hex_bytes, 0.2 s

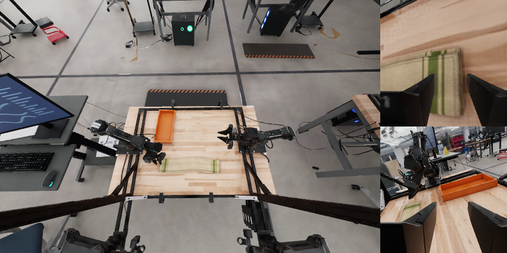R 192 819 311, -98 10 18, 20 24 95, 35. L -258 976 143, 30 76 -58, -91 40 6, 36. Camera 1029, -1 91 42, 100 2 0

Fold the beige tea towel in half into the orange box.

7F68137E780F8388208B27FB7FD80F7F78018008BD
